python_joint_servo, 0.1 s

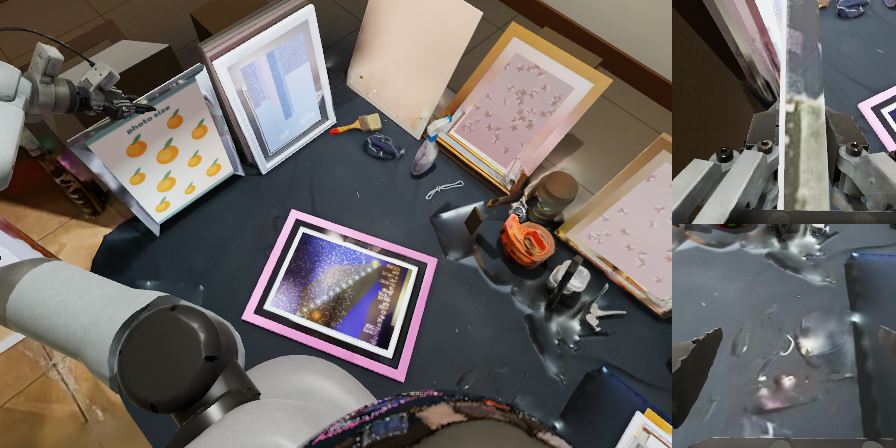R joints -110 72 27 122 10 -14 4, 303 -212 265, 81 11 -58, 15 -99 2, 92. L joints 142 -27 -100 -51 -57 7 64, 189 846 468, 71 1 -70, 1 -100 -1, 22. Camera 79 64 1224, 28 32 -90, 75 -66 0
right.servo_j([-1.919, 1.256, 0.467, 2.135, 0.183, -0.242, 0.076])
right.gripper.move(0.092)
left.servo_j([2.471, -0.479, -1.753, -0.888, -0.999, 0.122, 1.114])
left.gripper.move(0.022)

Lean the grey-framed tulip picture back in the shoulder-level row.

left.servo_j([2.440, -0.476, -1.740, -0.872, -0.963, 0.112, 1.110])
left.gripper.move(0.034)
